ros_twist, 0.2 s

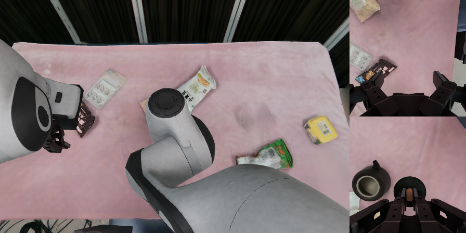R 333 24 136, -1 1 -100, -82 58 1, 10. L 329 278 283, 0 0 -100, -100 -3 0, 84. Camera 149 -5 861, 37 2 -93, 6 -100 0

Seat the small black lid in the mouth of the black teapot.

right_twist: {linear: {x: 0.121, y: -0.077, z: -0.030}, angular: {x: 0.00, y: 0.00, z: 0.00}}
right_gripper: {position: 0.000}
left_twist: {linear: {x: 0.000, y: 0.000, z: 0.000}, angular: {x: 0.00, y: 0.00, z: 0.00}}
left_gripper: {position: 0.085}
